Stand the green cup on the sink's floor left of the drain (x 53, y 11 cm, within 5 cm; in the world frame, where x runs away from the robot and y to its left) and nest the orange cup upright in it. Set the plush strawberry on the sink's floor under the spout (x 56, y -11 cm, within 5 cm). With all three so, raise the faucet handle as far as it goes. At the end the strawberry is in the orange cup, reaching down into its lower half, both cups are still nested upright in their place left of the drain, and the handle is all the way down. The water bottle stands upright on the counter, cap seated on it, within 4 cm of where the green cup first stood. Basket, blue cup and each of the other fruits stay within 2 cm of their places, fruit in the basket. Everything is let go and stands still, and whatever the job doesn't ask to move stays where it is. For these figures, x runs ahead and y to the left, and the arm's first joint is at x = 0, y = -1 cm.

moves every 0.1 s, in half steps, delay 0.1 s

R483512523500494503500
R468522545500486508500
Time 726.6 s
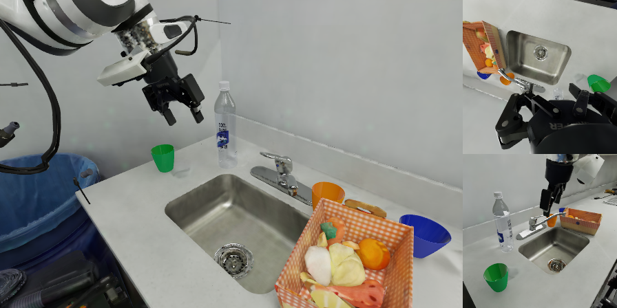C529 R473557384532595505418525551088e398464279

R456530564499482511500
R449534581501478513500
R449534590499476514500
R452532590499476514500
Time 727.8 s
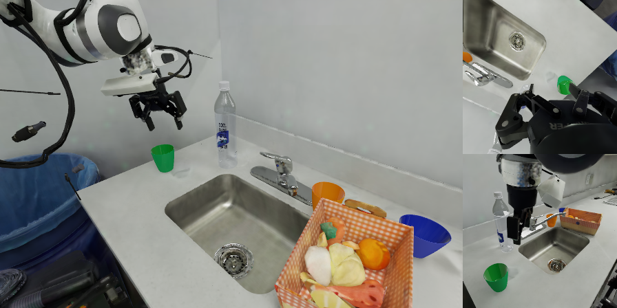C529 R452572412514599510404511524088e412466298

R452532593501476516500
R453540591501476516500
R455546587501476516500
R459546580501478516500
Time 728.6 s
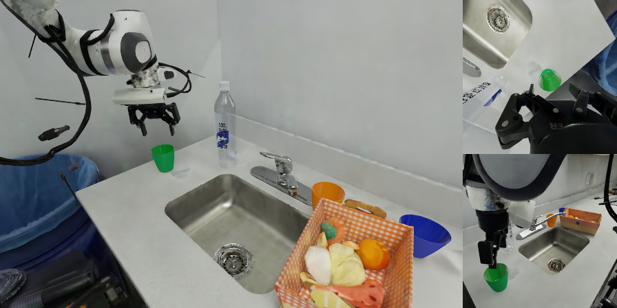C529 R440585429501600509400501506088e421473314

R497530524
R499524523
R499520520
R501516518
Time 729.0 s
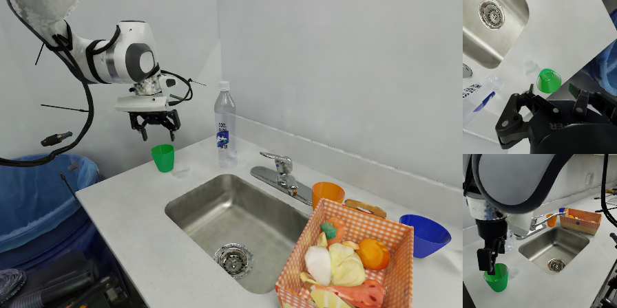C529 R439590430499600510400498505088e423475317

R502516517
R505516517
R506514516
R508508515
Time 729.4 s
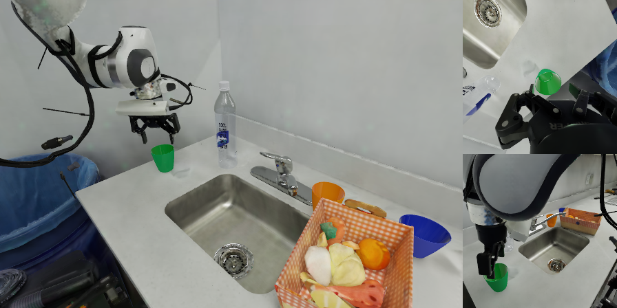C529 R438593431498599510400498505088e424476319

R508502515
R508498515
R509496513
R509496513
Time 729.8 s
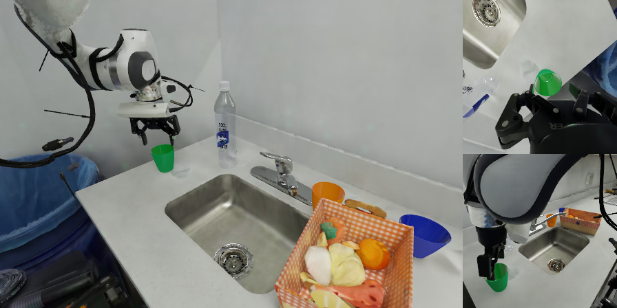C529 R437594431498599510400497505088e425477319

R509496513
R509496513
R509496513
R508498512
R505498509
R503500506
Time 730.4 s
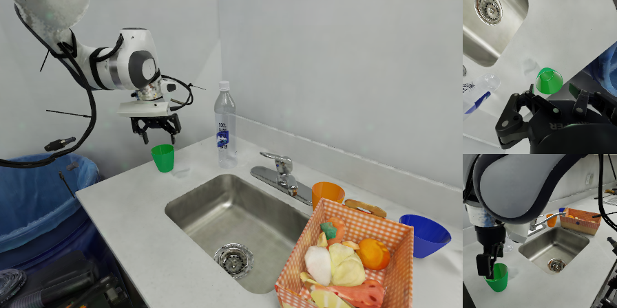C529 R438594432499599511400499504088e424477320

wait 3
R500516503
R500530506
R498528504
R498532504
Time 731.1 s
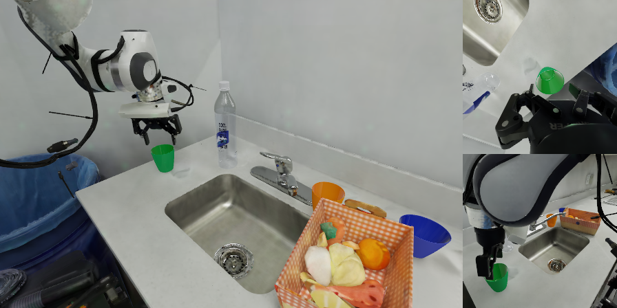C529 R439596433500599511400499503088e425478321

R500530506
R500526506
R501518504
R500516503
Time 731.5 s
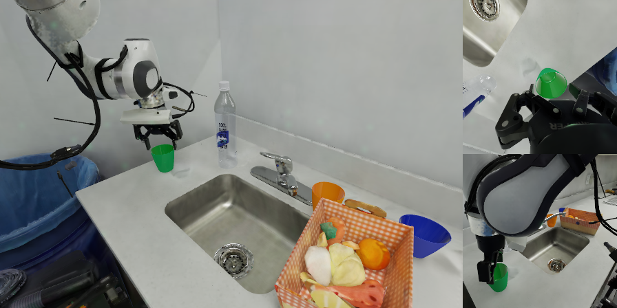C529 R439600434499599511400499503088e426479323

R500514503
R500516503
R500518503
R500518503
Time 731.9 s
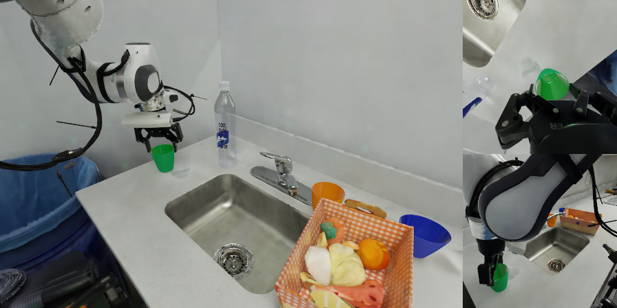C529 R439603434499599511400499503088e427480324

R500512503
R500506503
hold
hold
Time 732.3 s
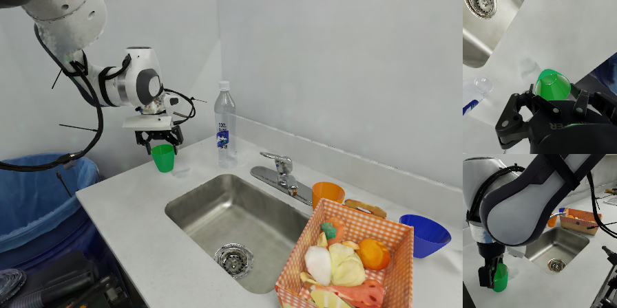C529 R438605434499599511400499503088e427481325

R500498500500502500460
R501500499500500500460
R501500499499500499460
R500500497499500499460
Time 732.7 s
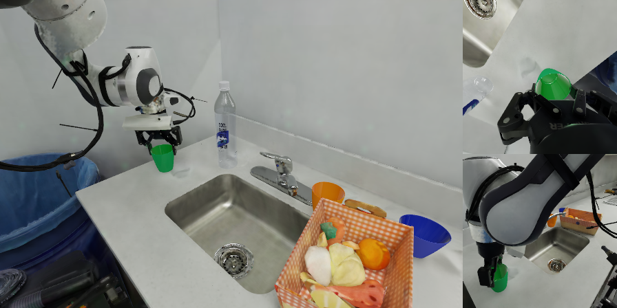C529 R439604435500599511400499504079e427481325

R500500497500500500460
R500500497500500500460
hold
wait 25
R512460484
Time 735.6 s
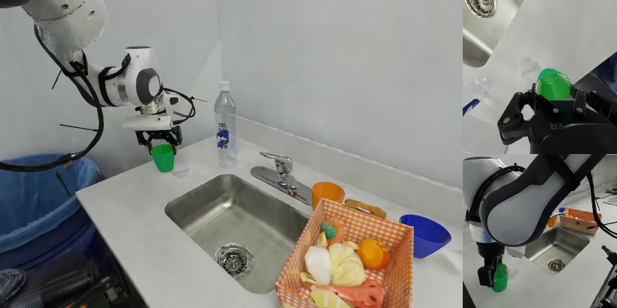C529 R439604435500599511400500504079e427481325

R525420472
R534414463499516501490
R535420458499530501490
R532444452499542501490
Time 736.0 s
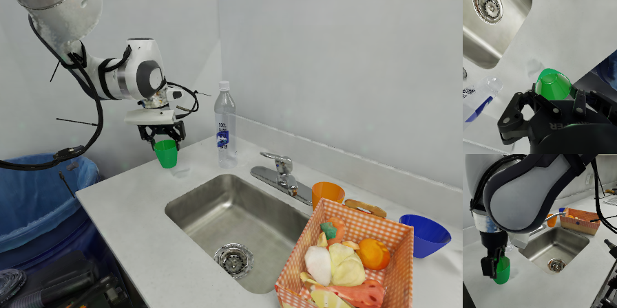C529 R444598432501599512400500508079e426478321

R532466449497550503490
R535482446497554503490
R541488447497554503490
R542488448498556504490
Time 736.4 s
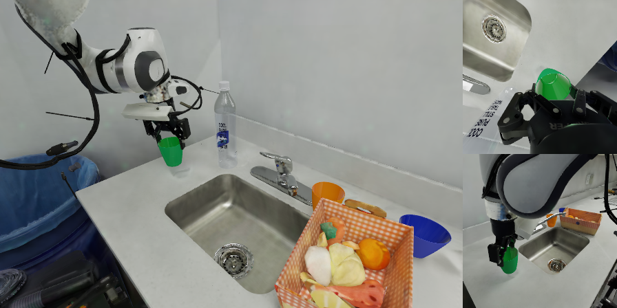C529 R450594425504599511405500531079e424474315

R542488451500556503490
R543486453501556501490
R543486455501556501490
R543484455501556501490
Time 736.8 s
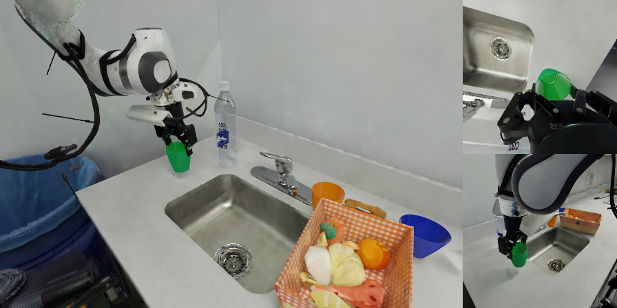C529 R458594417506599508417501556079e423472312

R545486457501554501490
R545486457503554500490
R545486457503554500490
R545486457503556500490
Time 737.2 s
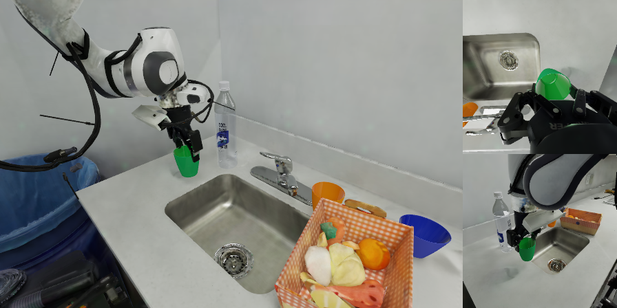C529 R466594409508599506435501576079e423471309

R546486458503556500490
R546488458503554500490
R547488460503554500490
R546490461501554501490
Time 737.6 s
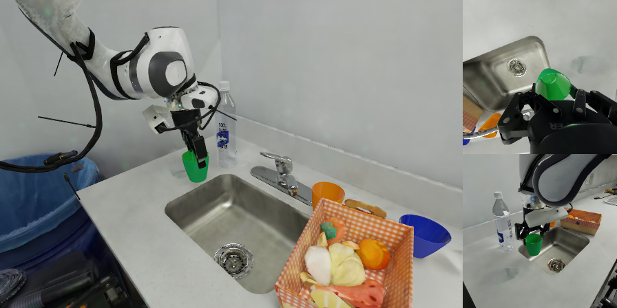C529 R474593401510599504459500591079e423470306

R546490461501554501490
R541496465500554500490
R537500466500554500490
R533508470500554500490
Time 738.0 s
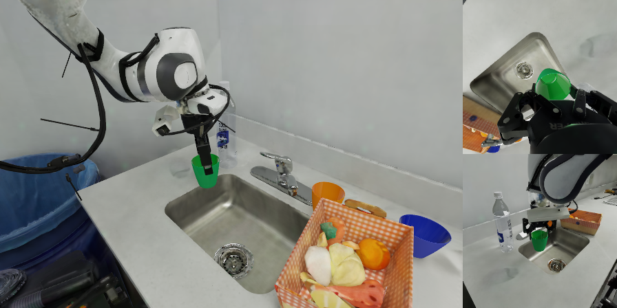C529 R482594395511599502485499599079e424470305

R530516473499552501490
R525542480497536500490
R522566488499522499490
R520588498499510499490
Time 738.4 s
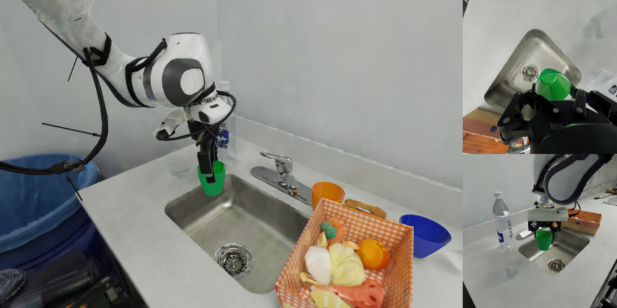C529 R486597389510599500508499600079e425470305

R517572506
R512576513
R509580522
R506590524
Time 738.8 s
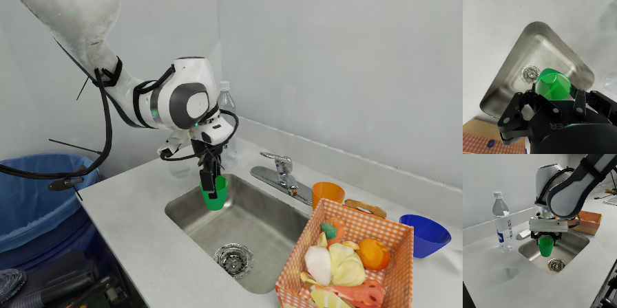C529 R487609387510600499511500599079e429473309

R505574523
R505578523
R506582524
R506586527
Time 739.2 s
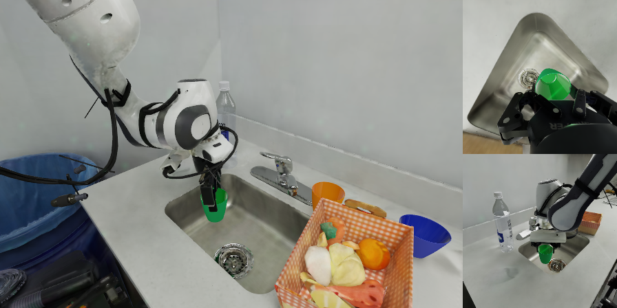C529 R486620387510600499511500599079e434477315

R506574527
R507568529
R511558530
R514550530
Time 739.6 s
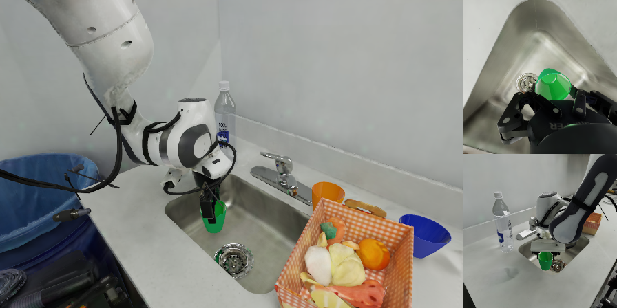C529 R484631387509600499511500599079e437482320

R514544530
R514538530
R516530529
R514526528
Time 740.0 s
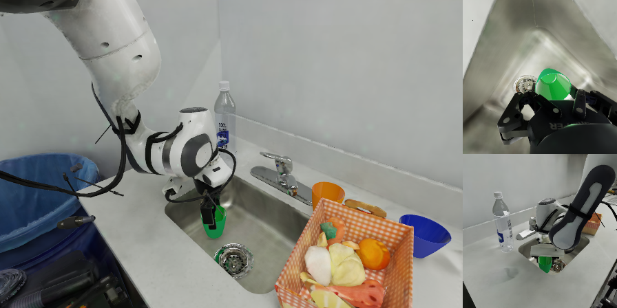C529 R484637388509600499511500599079e439485323

R516524526
R514526525
R514528525
R513526526
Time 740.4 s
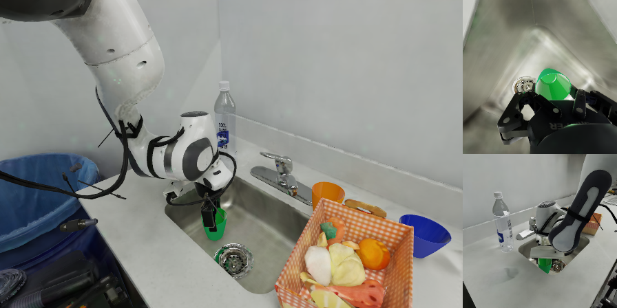C529 R485639388509600499511500599079e440487325

R513520526
R513514526
R514510525
R514506525
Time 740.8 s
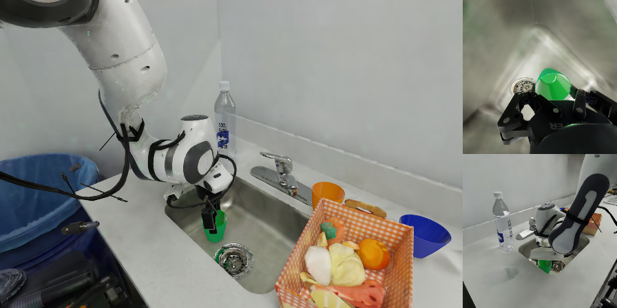C529 R485641388509600499511500599079e441488326

R510506520500500497514
R506506513499500499509
R504506507499500499509
R504504504499500499505
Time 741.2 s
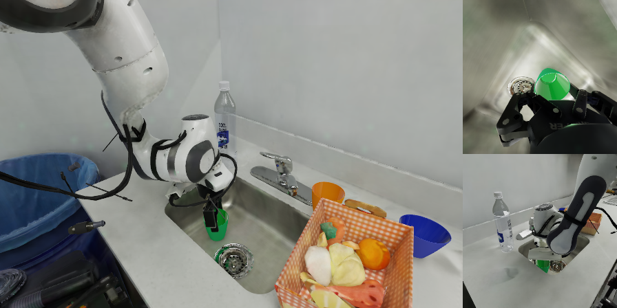C529 R486642390510599500511499599085e441489327

R504502504
R503502503
R501502504
R501502504
R501502504
R501502504
R503502503
R503502503
hold
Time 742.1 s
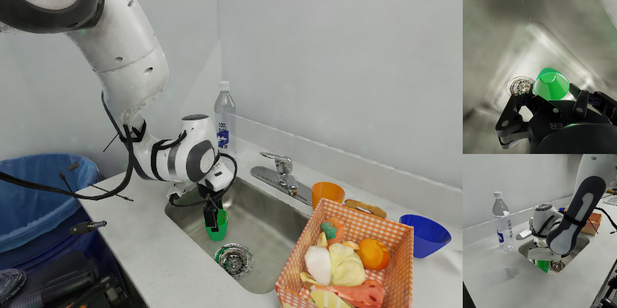C529 R486642391511599500511499599088e441490327

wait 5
R499454499
R499406499
R503362494
R503332489
